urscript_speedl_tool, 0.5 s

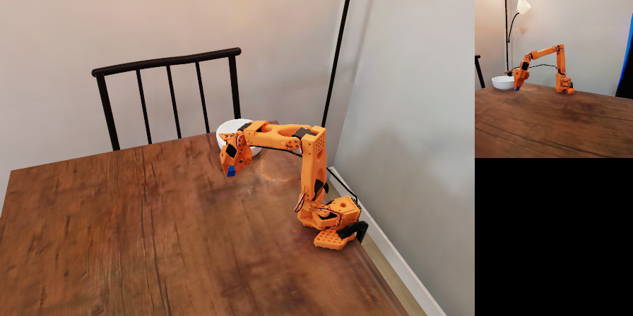R -8 609 631, -23 95 20, -95 -17 -27, 19. Camera 648, 0 67 74, 100 0 0

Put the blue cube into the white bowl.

speedl(in_tool([-0.161, -0.044, -0.066, 0.02, -0.29, -0.39]), a=5)
rq_move(255)
